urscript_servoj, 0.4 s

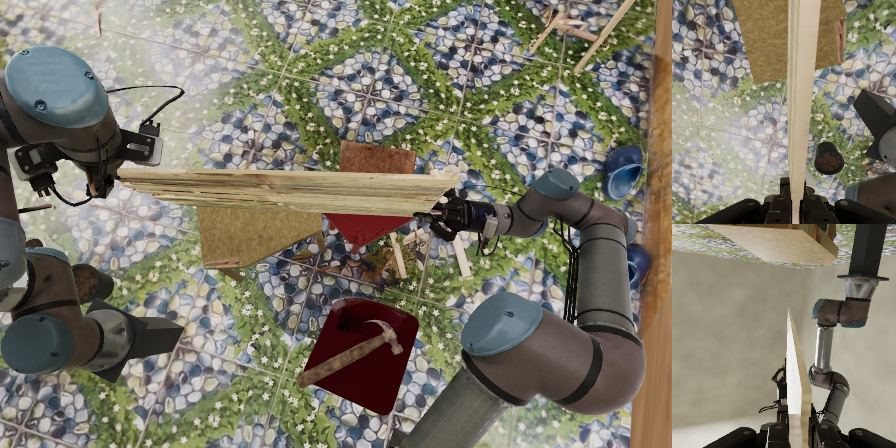R joints 82 -32 58 0 -32 -207, 586 -166 207, -36 90 24, -93 -35 -8, 16. L joints 47 -102 92 -60 -76 -156, 359 390 382, -8 41 -91, -93 -35 -8, 7. Camera 286 -87 959, 25 11 -96, 40 -92 0
servoj([1.4362, -0.5607, 1.0138, 0.0055, -0.5580, -3.6088]) # right
rq_move(209) # right
servoj([0.8210, -1.7755, 1.6105, -1.0542, -1.3227, -2.7276]) # left
rq_move(236) # left

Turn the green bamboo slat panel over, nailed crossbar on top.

servoj([1.4296, -0.5278, 0.9600, -0.0176, -0.5836, -3.8368]) # right
rq_move(255) # right
servoj([0.5976, -1.9155, 1.7960, -1.1057, -1.1543, -2.9984]) # left
rq_move(255) # left
